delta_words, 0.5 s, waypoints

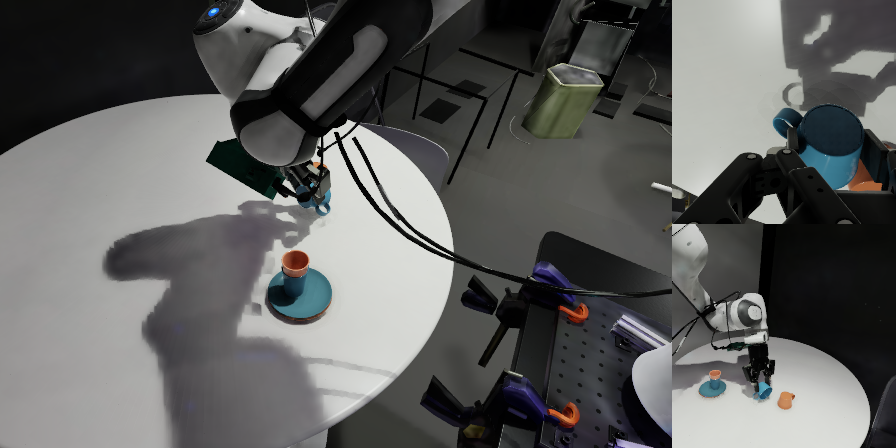R -4 465 584, 33 91 25, -74 9 66, 50. Camera 519, 7 68 73, 100 -10 0

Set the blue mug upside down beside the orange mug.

R right 16 up 6 near 10 tipnear 17 cw 9 tipleft 18 close 10
